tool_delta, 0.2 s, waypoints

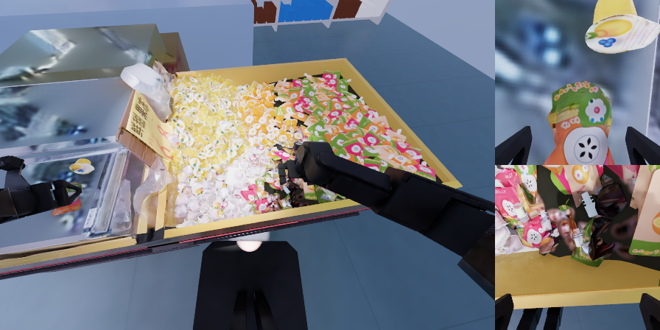R 173 517 229, -6 100 -8, 100 6 2, 98. L -521 430 150, -17 86 49, 95 0 32, 74. Base. Camera 747, 1 87 50, 100 -1 0

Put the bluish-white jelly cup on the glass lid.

R500500500501500500502 L514501470499500498502 B500500500
